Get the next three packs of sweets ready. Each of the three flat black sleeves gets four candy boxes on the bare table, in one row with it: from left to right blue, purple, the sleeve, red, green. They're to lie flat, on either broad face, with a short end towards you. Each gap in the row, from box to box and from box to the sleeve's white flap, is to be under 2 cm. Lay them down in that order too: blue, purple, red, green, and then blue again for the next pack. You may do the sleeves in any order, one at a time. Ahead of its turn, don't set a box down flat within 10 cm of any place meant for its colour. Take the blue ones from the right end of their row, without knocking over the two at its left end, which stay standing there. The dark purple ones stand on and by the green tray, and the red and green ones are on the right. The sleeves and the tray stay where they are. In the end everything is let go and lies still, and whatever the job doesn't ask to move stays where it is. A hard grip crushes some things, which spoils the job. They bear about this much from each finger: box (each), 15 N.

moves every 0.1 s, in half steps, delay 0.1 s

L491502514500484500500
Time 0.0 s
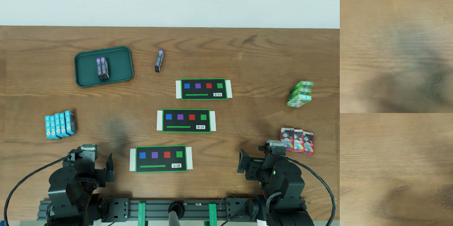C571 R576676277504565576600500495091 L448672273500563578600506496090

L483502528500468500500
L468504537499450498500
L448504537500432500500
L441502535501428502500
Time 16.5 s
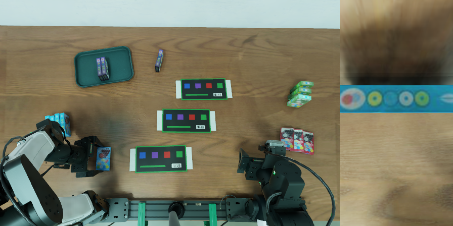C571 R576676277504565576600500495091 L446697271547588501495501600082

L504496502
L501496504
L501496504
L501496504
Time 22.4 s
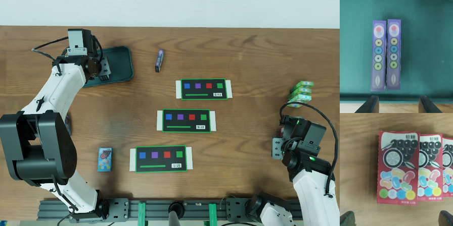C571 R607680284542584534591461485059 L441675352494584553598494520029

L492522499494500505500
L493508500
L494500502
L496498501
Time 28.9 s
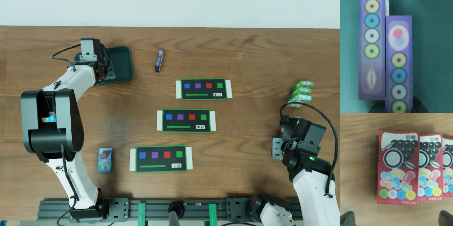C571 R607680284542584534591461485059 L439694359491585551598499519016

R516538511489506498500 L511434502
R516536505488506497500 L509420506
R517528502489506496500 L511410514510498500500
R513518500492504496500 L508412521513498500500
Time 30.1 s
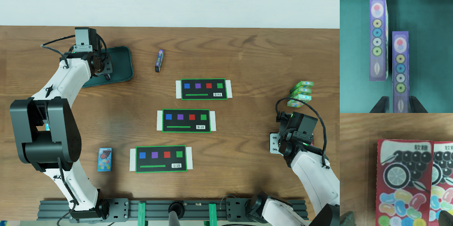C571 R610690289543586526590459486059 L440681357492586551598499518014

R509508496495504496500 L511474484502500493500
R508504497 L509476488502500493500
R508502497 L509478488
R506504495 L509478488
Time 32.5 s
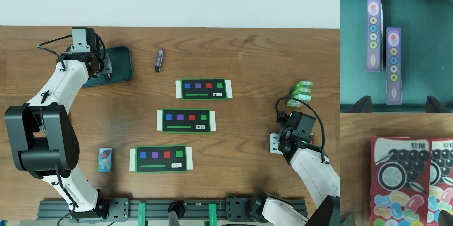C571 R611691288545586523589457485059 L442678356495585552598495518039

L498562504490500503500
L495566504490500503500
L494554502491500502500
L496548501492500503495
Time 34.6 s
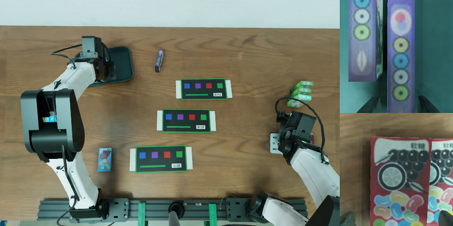C571 R611691288545586523589457485059 L441694356493589545598498519027

L499496506
L501496504
hold
hold
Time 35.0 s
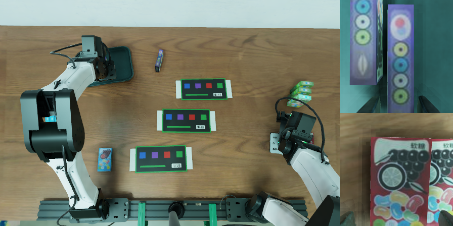C571 R611691288545586523589457485059 L441693357493589546598498519027

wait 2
L500500500500500500495
L500500500500500500495
L500500500500500500495
L500500500500500500495
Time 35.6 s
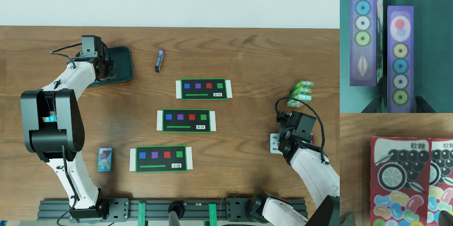C571 R611691288545586523589457485059 L441693357493589546598498519022

L500500500500500500495
L499500498500500500495
hold
hold
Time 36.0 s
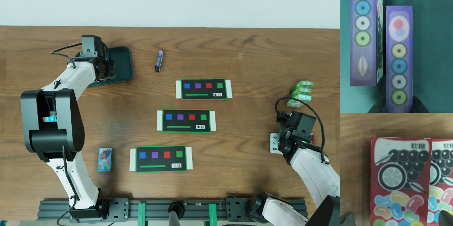C571 R611691288545586524589457485059 L441693357493589546598498519016

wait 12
R503506500 L502478499
R507512502499502498500 L502454499
R508518501496504498500 L500434500
R510518497495504496500 L499420506
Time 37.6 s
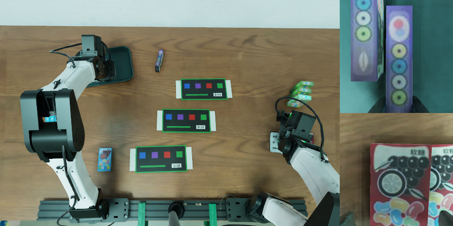C571 R612692289546586524589457485059 L441693356493590543598499519016

R510514497496504495500 L500410513510500500500
R512508496496504495500 L500406517513500500500
R511508492496504495500 L501414514513500500500
R510506493496504495500 L500424510513500500500
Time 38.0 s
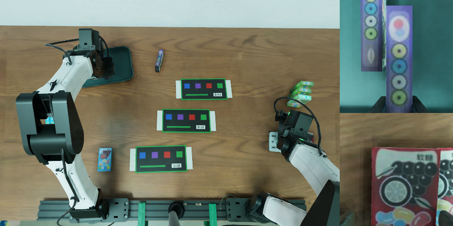C571 R612694290546586523589457485059 L441687355493591542598499519016

R510506493496504495500 L500432507510500500500
R510506490496504495500 L501436504509500498500
R510504493496504495500 L500434507510502500500
R510506490496504495500 L502432506510502500500
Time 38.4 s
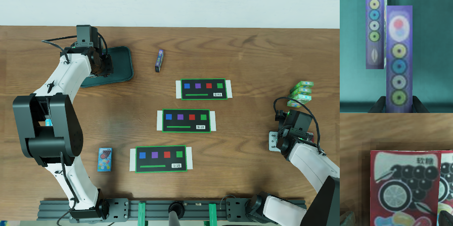C571 R613695291547585523588456485059 L441683355493591542598499519016

R510506490496504495500 L503434508512502499500
R507506490495504496500 L502438509512500499500
R505506486495504496500 L502446509509500498500
R505506486495504496500 L503450508509500498500
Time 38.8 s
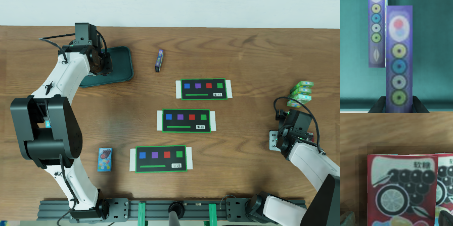C571 R613695291547585523588455484059 L441681355493590542598499519016

R505506486495504496500 L503452508509500498500
R505506486496504498500 L503456508509500498500
R503506488 L503456508509500498500
R502506489 L503460508509500498500
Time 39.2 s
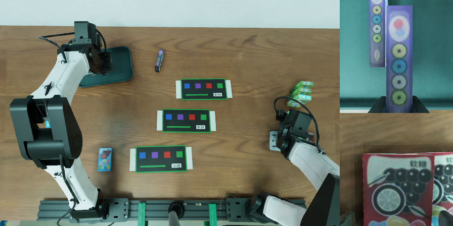C571 R614695291549584522587454484059 L441679355493590543598499519016

R500508490 L501472504507500500500
R498506491 L501488502
R498506491
R498508491 L502506499
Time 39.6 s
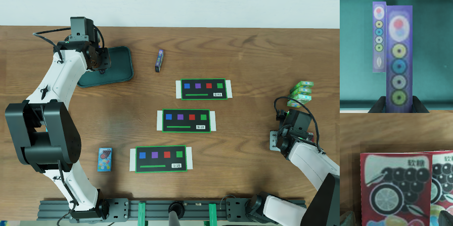C571 R614695291549584522587453483059 L441674356493588546598498519016

R497506492 L499506498
R497506492 L499506498
R497506492 L502506499
R497506492 L502506499
R497506492 L500506497
R498506494 L499506498
R497506492 L500506497
R497506492 L502506499
R497506492 L506510471498502491500
R497506492 L509512443499504486500
R497506492 L514512419498504481500
R497506492 L513502418502504479500
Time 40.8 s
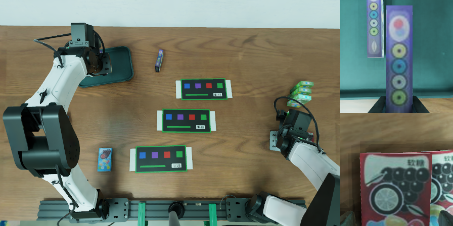C571 R614695291549584522587453483059 L442676351497589545598495517016

R497506492 L513500420502504476500
R497506492 L516506418499506476500
R497506492 L517512417499506476500
R497506492 L517512417499506476500
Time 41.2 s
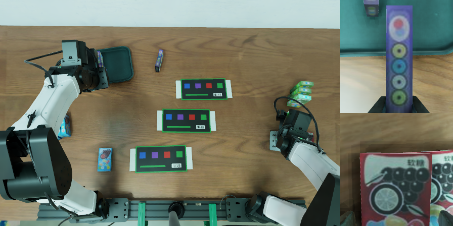C571 R614695291549584522587453483059 L444676337507589546597484516016

R497506492 L517512417501506474500
R497506492 L519510418501508474500
R497506492 L520512417501510474500
R497506492 L523512418502510476500
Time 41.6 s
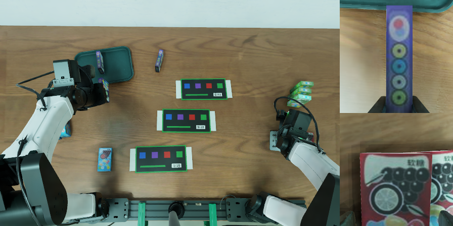C571 R614695291549584522587453483059 L446678324518587545595472515016

R497506492 L523512418502510476500
R497506492 L523510418502510476500
R498508494496498501495 L521512419501510474500
R498510494496498501495 L523514415501512474500
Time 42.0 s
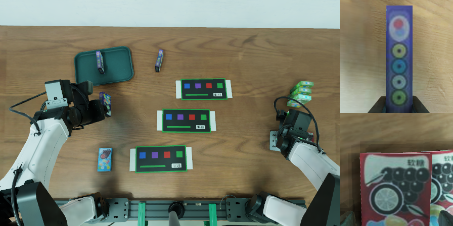C571 R614695291549584522587453483057 L448678310529584546591461513016

R499508496496498501495 L527516412498512474500
R499508496497498500495 L528514411500512473500
R499506496497498500495 L528512414501512474500
R499506496497500502495 L528512414502514473500
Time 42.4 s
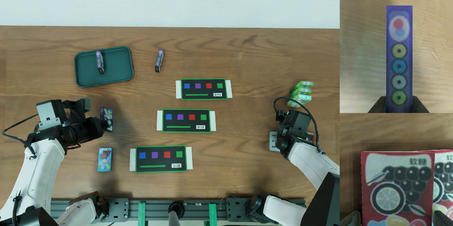C571 R614695290549584522587453483050 L451680297539580544586451512016

R499506496497500502495 L529512416504514475500
R500504497 L529510416505514474500
R500504497 L529510418508514474500
R499504498 L529508423509516476500
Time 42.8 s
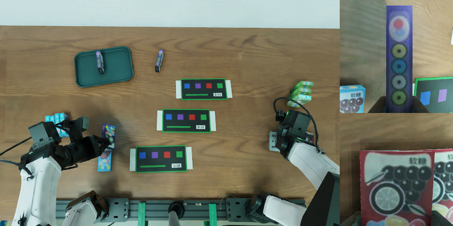C571 R614695290549584522587453483046 L453682282550576542579440513016

L531512429512516479500
L532516436516516481500
R499480498 L531522454515514486500
R499462498 L533526470514514489500
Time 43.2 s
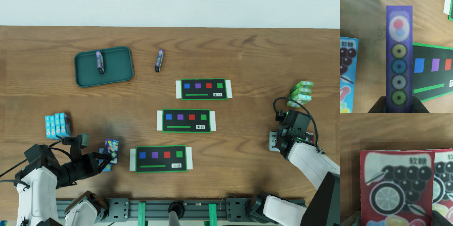C571 R614695290549584521587453484046 L456684270559570541573432511016

R500446503 L532524479510510490500
R504442522510498497500 L524518485506506491500
R502438536518498497500 L520514493504502492500
R498438544520498497500 L519516496504500492500
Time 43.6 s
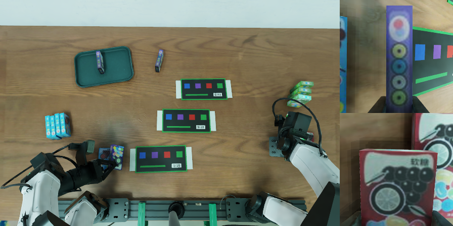C571 R612695284546588512588455488046 L459687267562567540572431504016

R495438544522498496500 L522516496500500490500
R493440548523498498500 L524514495499500488500
R494442545523498498500 L522512493496498488500
R494442545523500498500 L524512492496498488500
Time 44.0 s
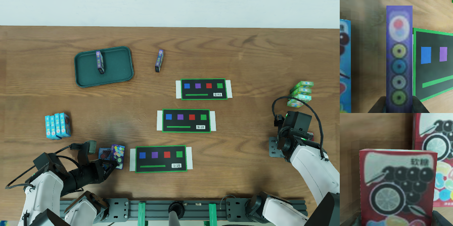C571 R610692283546588512589455489046 L460690267561567541573432503016

R492442546522500499500 L524512492496498488500
R495444546522500499500 L522510493497498490500
R501446547523500498500 L520506493497498490500
R502450546523500498500 L517502492497498490500
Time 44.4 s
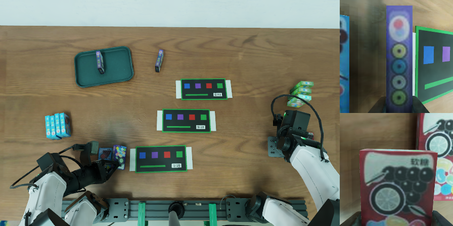C571 R608690283545588512589456489046 L461692267562567541573431503016

R504454545523500498500 L515500494500500490500
R504454545522500499500 L515500494500500490500
R503454543522498499500 L515500494500500490500
R503454543522498499500 L512500496500500493500
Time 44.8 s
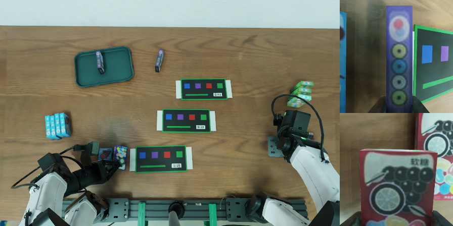C571 R608690284545588513589456489046 L462692267563566541571430504016

R502464536519498498500 L508500497
R498482521510500500500 L504500499
R498492511
R499494508
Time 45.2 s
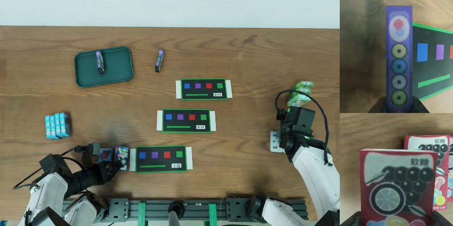C571 R609685288546587520589456486046 L463692266564565541569428504016

R501498504
hold
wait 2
R472502493501498504500 L500504500
R444504489500494510500 L500506500
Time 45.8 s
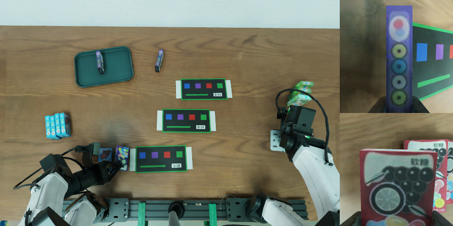C571 R608684289545587521589457485045 L463692267564565541570428504016

R424506482500494513500 L502506499499500498516
R419510476501498514500 L502502499499500498516
R418514471499500516500 L489488498499500498508
R419518466498502517500 L476474498
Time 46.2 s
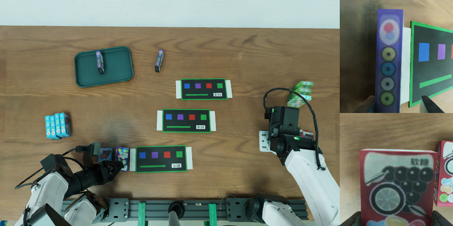C571 R596683289539589525592462491045 L463692266565564541569428505031

R421522462496502518500 L461456505
R421522462496502518500 L448446514511504512500
R423522461496504518500 L450444520509498518500
R424524459495504516500 L454446525505492524500
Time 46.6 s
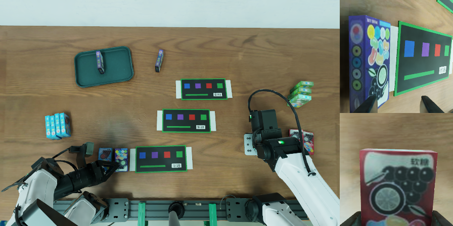C571 R581683286530591527595470496045 L460685266567562541565424508031

R425522461496504515500 L453460533499476528540
R428520461496504515500 L452474539492464529540
R429520463494504515500 L453486538484454525537
R431520465494504515500 L451490537480446520520
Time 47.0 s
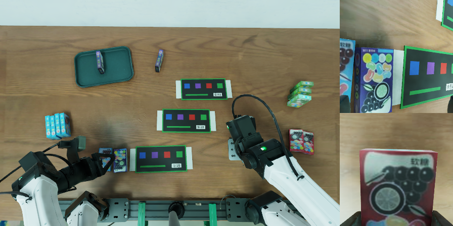C571 R566684283520593529598479500045 L454680271553569549575435511075

R429520466494504515500 L451494535476440518509
R428514471495504514500 L451498532476436518500
R426510475496504515500 L447500530477434520500
R424508479498504514500 L443502528478432521500
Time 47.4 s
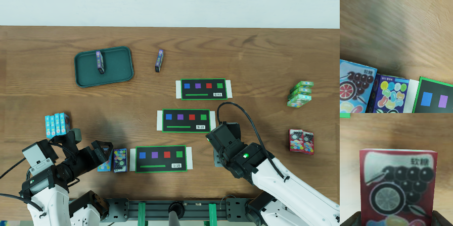C571 R553687278512595528599487503045 L450679278534577554578445530089

R424510482499504516500 L440504527480430523500
R426512481498504514500 L436500528482430526500
R437522483498504511500 L432496529484430529500
R446530485497502510500 L428490531487430532500
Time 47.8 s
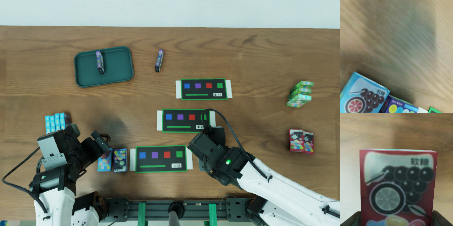C571 R540688276503596529600495506045 L446681282513584552572456553089

R472546489498504504500 L426482538491430534500
R493556490 L425476539493430538500
R513548488495504494500 L424470542497432540500
R530540480492502489500 L425468544500434540500
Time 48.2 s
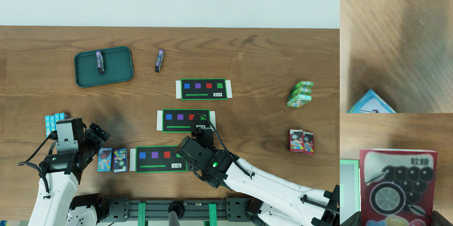C571 R531692276496595531600503505045 L441684286490590542560472575089

R528526484493500490500 L427468545500434540500
R526522485496500491500 L428466544503436540500
R526522485496500491500 L431466545503438540500
R526522485496500491500 L433466541501438542500
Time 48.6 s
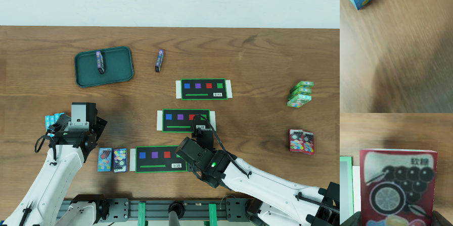C571 R531694275497596529600502504045 L434684292467589530542485590089

R520516490497500492500 L433466541501440542500
R512510496 L435464544503442543500
R507506500 L437464545503444543500
R506504501 L439464546504446542500
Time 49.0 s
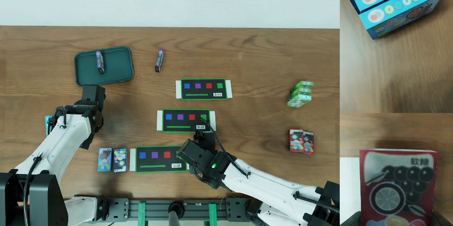C571 R534696274499596527600499504045 L427684297448585512518498598089

L452466536509460536500
L454468532511464534500
L455470527505466534500
L454476529504468532500
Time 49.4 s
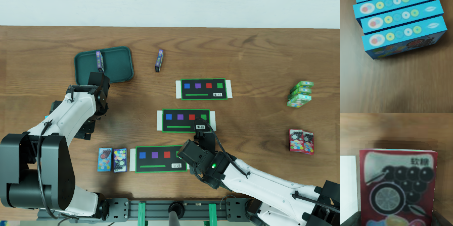C571 R534696274500596527600499504045 L423683301437578497499502600089

L464476525508478527500
L465478517506480525500
L463480511504480525500
L463488511502478526500
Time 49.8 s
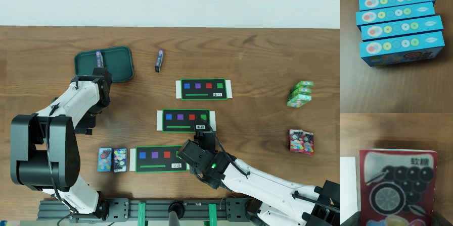C571 R534696274500596528600499504045 L421683303433573489487503599089

L462490509502478526500
L463488511504480525500
L467484513504486522500
L471480512504492519500
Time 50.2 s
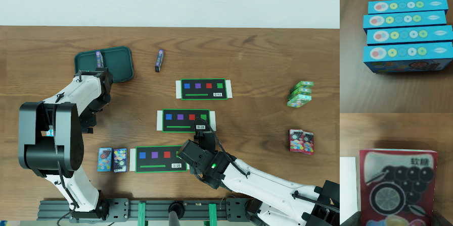C571 R534696274500596528600499505045 L419686303431569480477505597089

L474478512505496516500
L476476511504498515500
L476476511502498516500
L476478511501500514500
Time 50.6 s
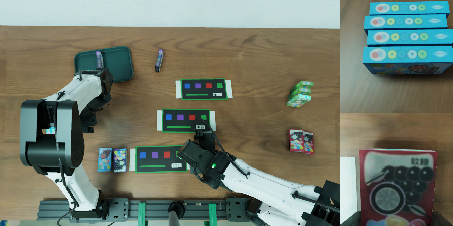C571 R534696274500596528600499505045 L418685303430568479475503597089

L480482510502500513500
L485488504500500510500
L492494503
L496498501
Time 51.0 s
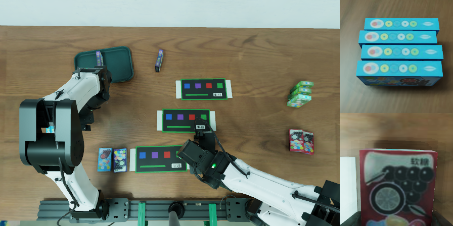C571 R534696274500596528600499505045 L416683304426564480474500597089

hold
hold
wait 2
R502506499
R503514500
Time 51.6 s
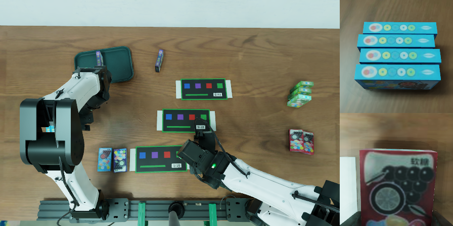C571 R534696274500596528600499505045 L415683304425563480474500597089

R504512499499500498515
R504506499499500498515
R503502500500500500508
hold
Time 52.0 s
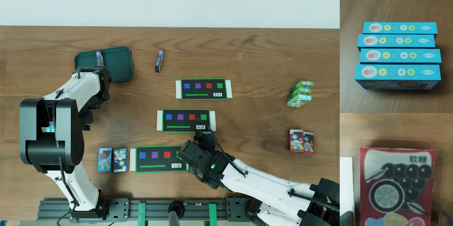C571 R534698274500596528600499505060 L415683304425563480474500597089

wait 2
R500488503
R496476505
R493458508
R484436515504502505500
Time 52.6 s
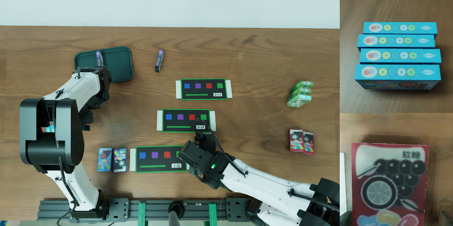C571 R536698273503597526600496505060 L415683304425563480474500597089

R484420522507502510500
R492412526511502512500
R518430531517502510522
R539448538523502508522
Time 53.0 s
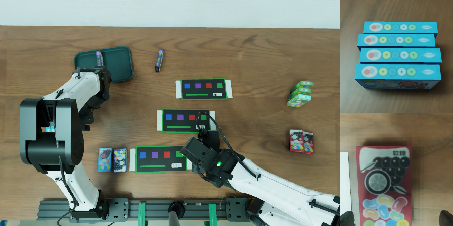C571 R538689274502596527600496504065 L415683304425564480474500597089

R561468537524500502510
R578486527520500497500
R578490527519498496500
R574488529522496496500
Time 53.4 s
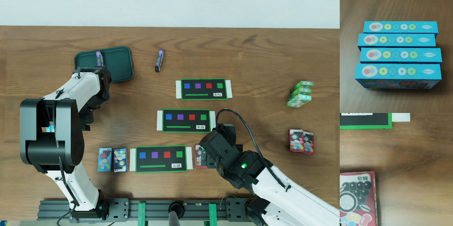C571 R548684279501593538600499499081 L415683304426564480474500597089

R573490527522496496500
R574490525521494494500
R571492524519492496500
R567492522518490497500
